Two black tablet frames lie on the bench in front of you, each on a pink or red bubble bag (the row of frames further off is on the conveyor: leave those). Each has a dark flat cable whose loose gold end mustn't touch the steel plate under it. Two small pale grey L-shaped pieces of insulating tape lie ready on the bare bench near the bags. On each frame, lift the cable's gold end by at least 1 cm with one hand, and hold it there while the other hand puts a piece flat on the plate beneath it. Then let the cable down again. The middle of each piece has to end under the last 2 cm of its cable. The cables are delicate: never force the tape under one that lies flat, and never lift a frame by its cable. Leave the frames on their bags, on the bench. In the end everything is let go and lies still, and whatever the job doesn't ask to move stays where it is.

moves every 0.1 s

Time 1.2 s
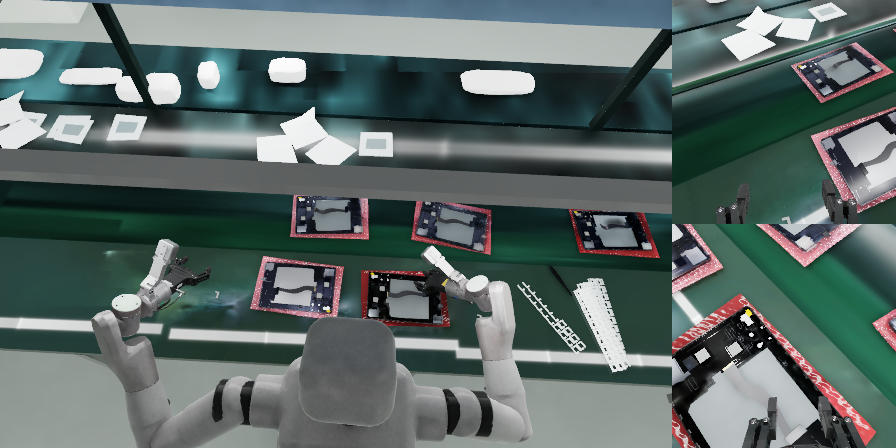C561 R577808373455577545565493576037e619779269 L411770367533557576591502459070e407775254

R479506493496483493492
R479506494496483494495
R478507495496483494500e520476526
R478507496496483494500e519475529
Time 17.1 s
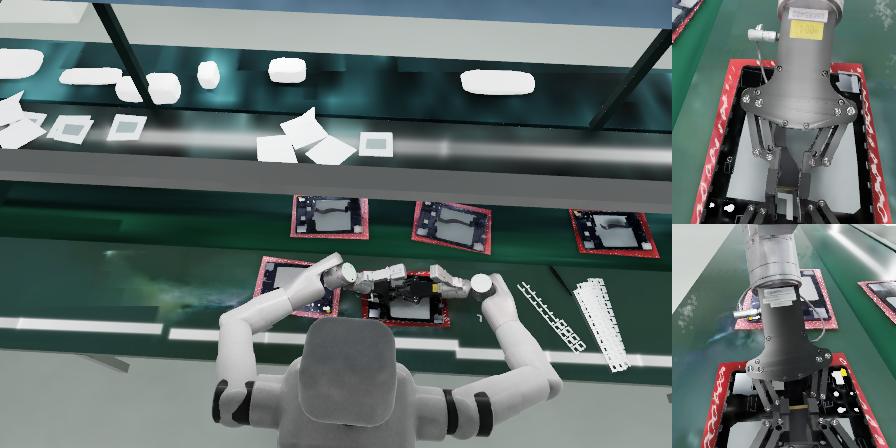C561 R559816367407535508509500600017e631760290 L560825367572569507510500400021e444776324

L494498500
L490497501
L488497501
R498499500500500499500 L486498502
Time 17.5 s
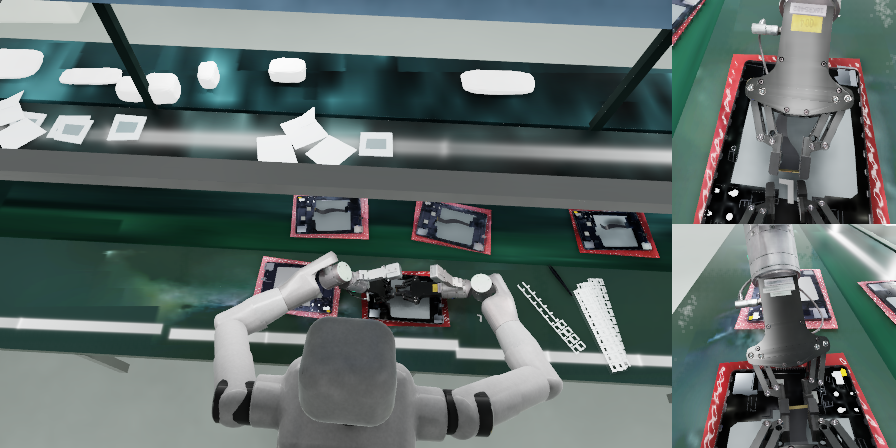C561 R559816367407535509509500600017e631759290 L556824367572569507510500400021e440775323

R496498500499500497500e504491503 L486498502
R493499500499499493500e506487504 L487498503500500500510
R493500501499499490500 L487498503500500500510
R492502501499499487500 L487498503500500500506
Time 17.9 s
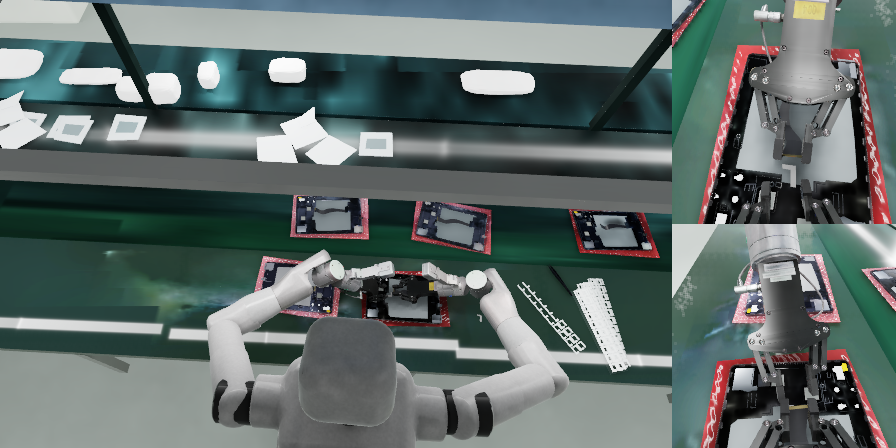C561 R557817367411545508509501600017e633756291 L550823368572569507510500400030e436774322

R493505501499499486500 L486498503
R493506500499499485500 L486498503
R493506500499500485500 L486498504
R494506500499500486500 L487497504
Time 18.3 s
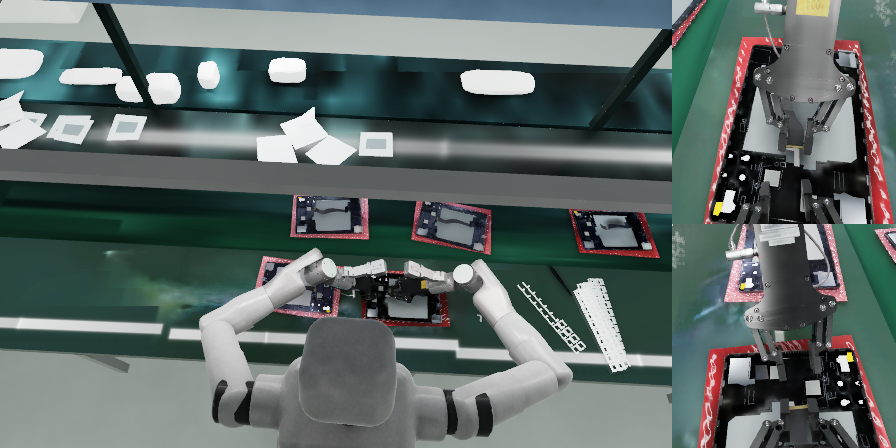C561 R555820367423564507509500600017e634753293 L545823369572569507510500400030e432773321

R494507500499499486500 L487497504
R494508500498499485500 L487497503
R495508500498499485500 L487498503
R497507500499499486500 L487497504
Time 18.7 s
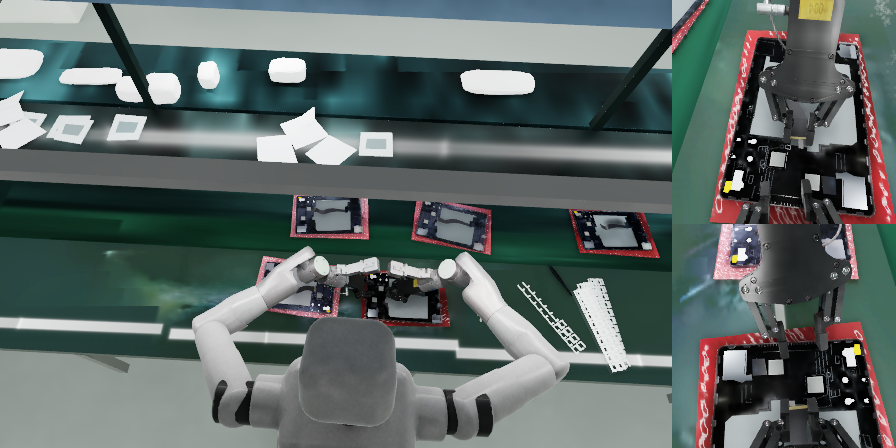C561 R553824367438579505509500600017e632752297 L539821370572569507510500400030e428771321

R498507500499499487500 L487497504
R499506500499500490500 L487496504
R500505500499500492500 L487496503
R501504500500499494500 L487495504
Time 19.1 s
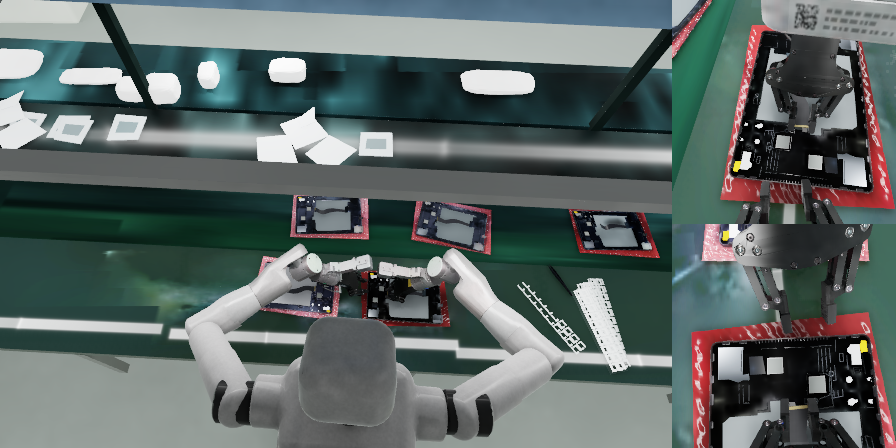C561 R553826367450586505509500600017e631751301 L534820371572569507510500400030e424769320

R502503500500499496500 L488494504
R502502500 L493496503
R502501500500500499514 L495495502
R502500500500500499514 L494494501
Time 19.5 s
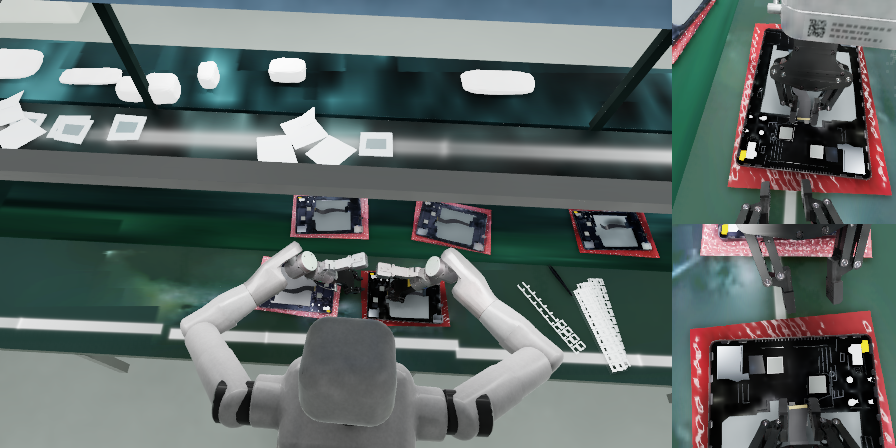C561 R554826367451587504508500600024e630751301 L531818372572569507510500400030e422768319

R501500500500500499510 L494494502
R501500499 L496494501
R501500499 L498493500
R502497499 L499495501
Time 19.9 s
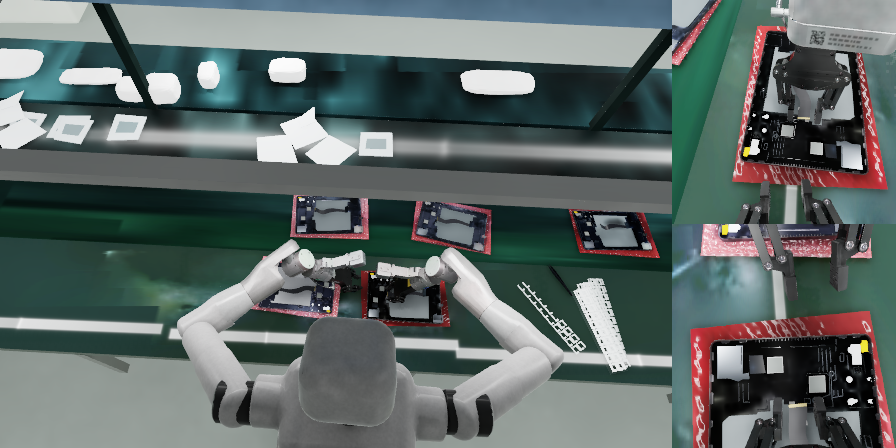C561 R554826367452587504508499600030e631751301 L529816373572569507510500400030e421767319

R502494500
R501493500
R501495501
R501495500
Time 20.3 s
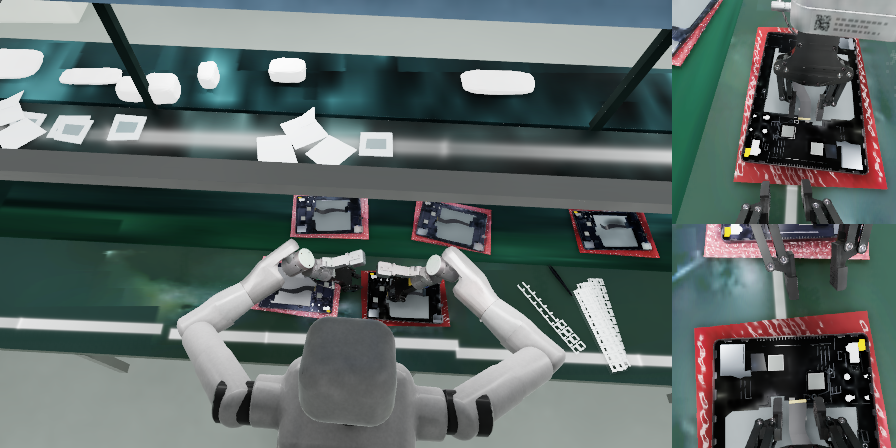C561 R554824367452588504508500600030e631750301 L529815373572569507510500400030e420767319

R500495500
R500494500
R500495500
R500495501
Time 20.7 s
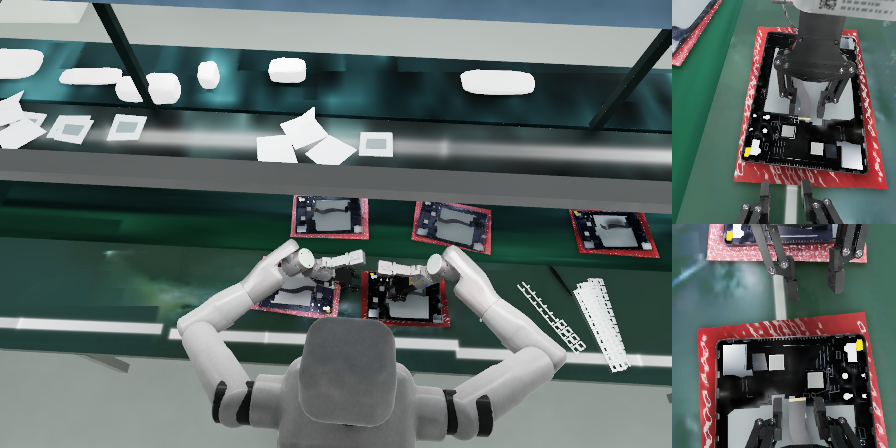C561 R554822367452588504508500600030e631749301 L529815373572569507510500400030e420767319

R500495500
R500495500
R500495500
R500495501
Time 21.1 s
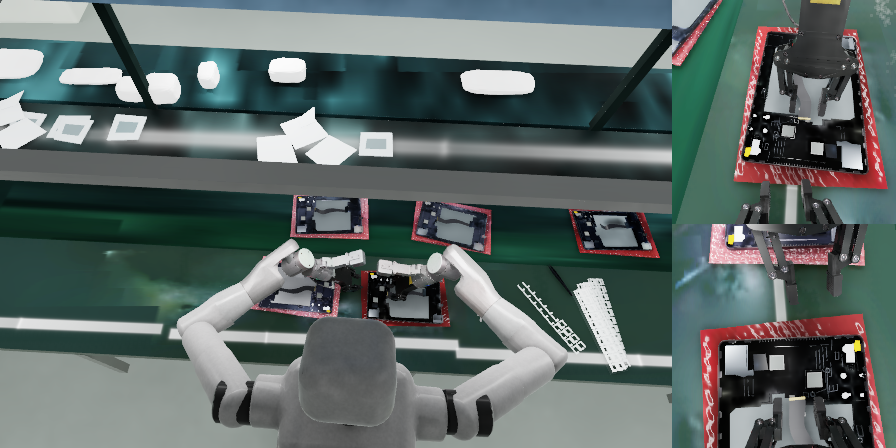C561 R554820367452588504508500600030e632749301 L529815373572569507510500400030e420767319

R500495501
R500495500
R500495500
R501497500
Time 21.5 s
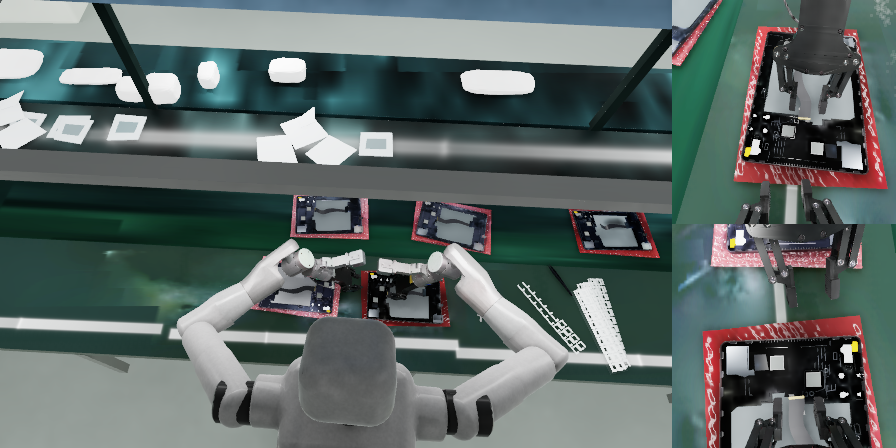C561 R554819367452588504508499600030e632748301 L529815373572569507510500400030e420767319

hold
hold
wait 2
R503494499500504501500 L497501500
R506490498501508501500 L493501499500501502500
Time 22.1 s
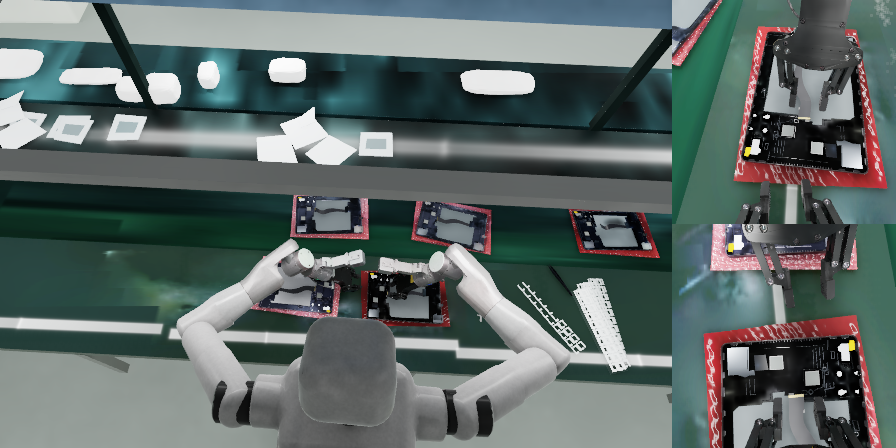C561 R555817367452587507512499599030e633747300 L529815373572569507509500400030e420766319

R507494499501506500500 L494501499
R508497496500505501500 L495500500
R511496496501507501500 L493500500500501502500
R515496495501509500500 L491501500
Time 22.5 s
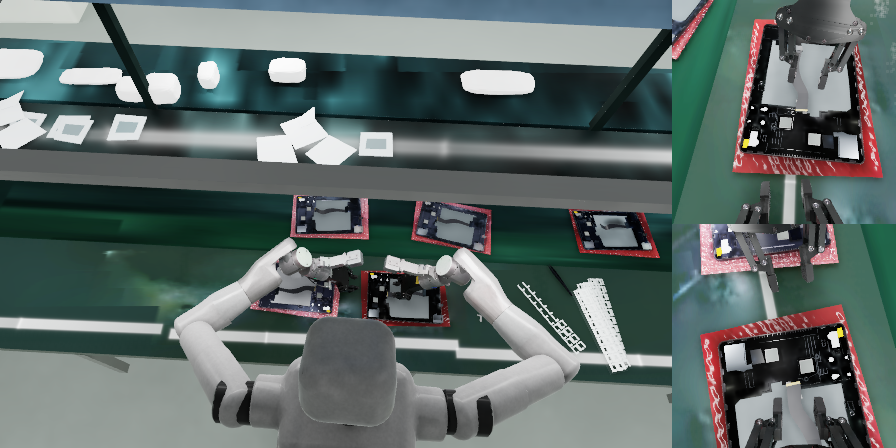C561 R558814367451586513522498598030e636746295 L526815372570571505508500400030e419765319

R514497494501509500500 L492500501501501502500
R510499495501506500500 L494501500
R510500494501506501500 L495500499500501502500
R512499494501508501500 L494501499
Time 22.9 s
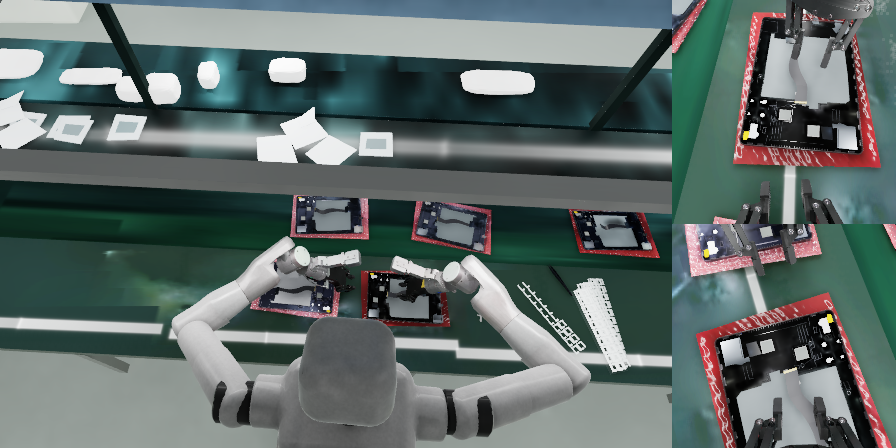C561 R562812365452585520532496595030e639743289 L524815372569572505507499400030e418764319

R516500493500509500500 L493501500501501502500
R516500493500509500500 L492501500501501503500
R511500495501506500500 L495500500
R511501495501505500500 L495500500
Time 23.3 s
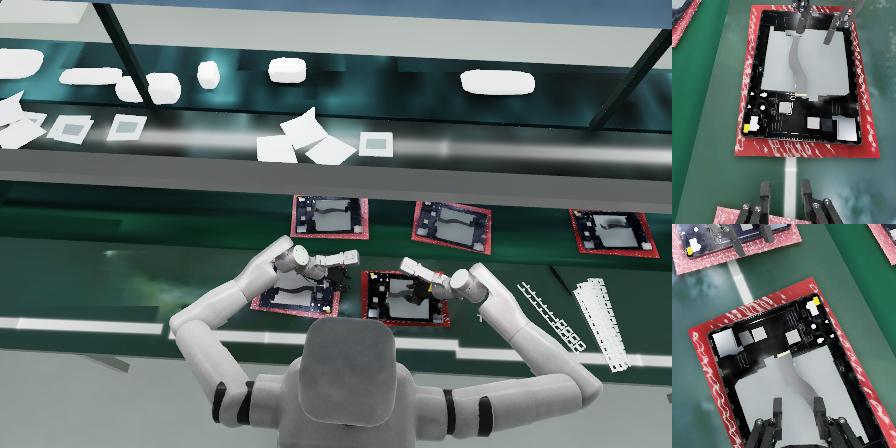C561 R567811364453585526542495591030e642740282 L521815372567574504506500400030e417763319

R512500494501507501500 L493502499500501502500
R515501494501509501500 L491502499
R516501493500509500500 L492501501500501502500
R511502494500506500500 L494501501
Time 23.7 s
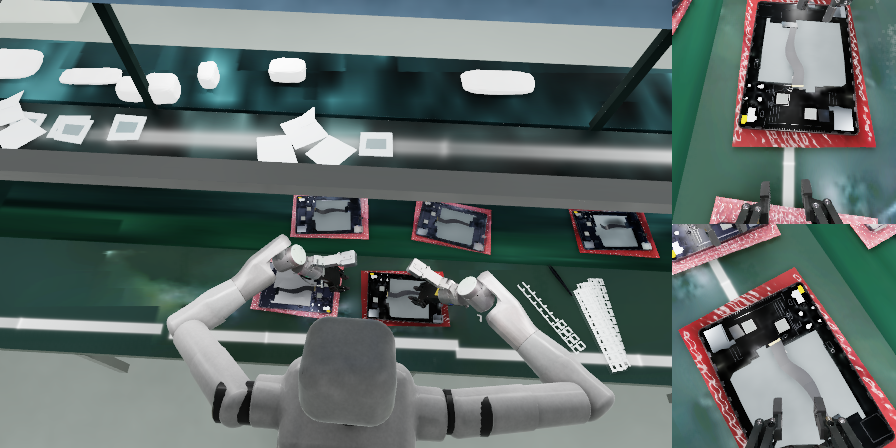C561 R573811362455583532552495585030e643736277 L519816372565576503505500400030e416761319

R511501495501506500500 L495501501501501502500
R512501494501507500500 L493502500
R516501493501508500500 L492501500501501502500
R515501493501509501500 L492501499500501502500
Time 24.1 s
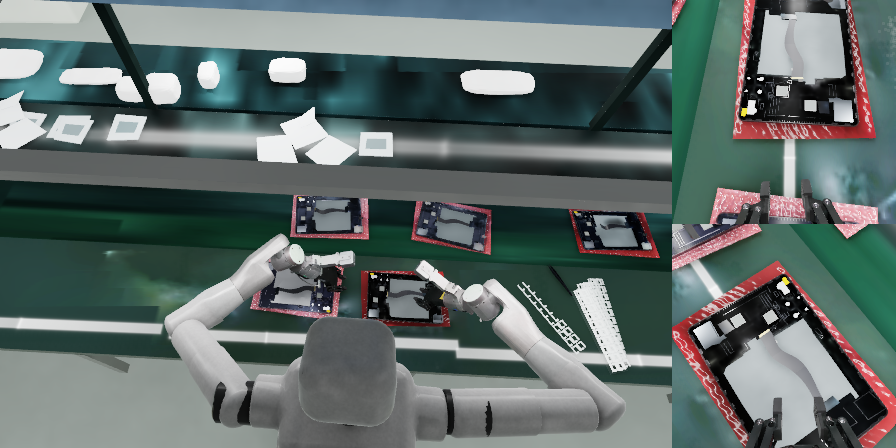C561 R577810361458582539561494579030e645731272 L516816372564577503504500400030e415760319

R511502494500506500500 L495500500
R511503494500505500500 L494501500501500502500
R513501495501508501500 L493502500501501503500
R516503493500509500500 L492501500
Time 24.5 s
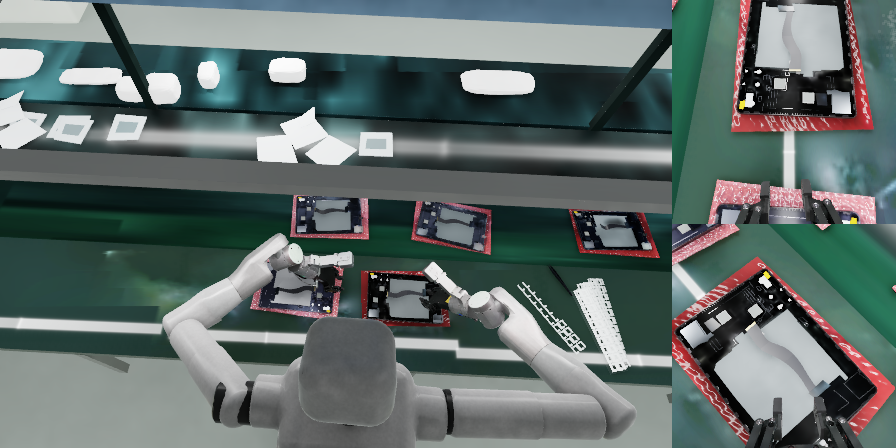C561 R582810360461581544569493572030e645726268 L514816372562579502503500400030e414759319

R515503492500508500500 L492501500500501502500
R510503494500505500500 L493501500
R511503493500506500500 L494501500
R513503494501508501500 L493502500500501502500
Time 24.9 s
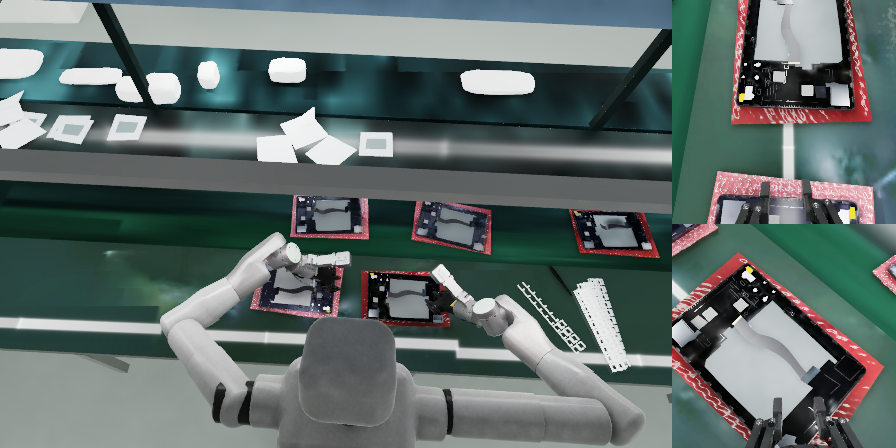C561 R586810358465580549576493565030e645721265 L512816371560580501502500400030e413758319

R516503492501509500500 L492502500
R516503492500509500500 L492501501501501502500
R510503493500505500500 L494502501
R510503494500505500500 L495501500500501502500
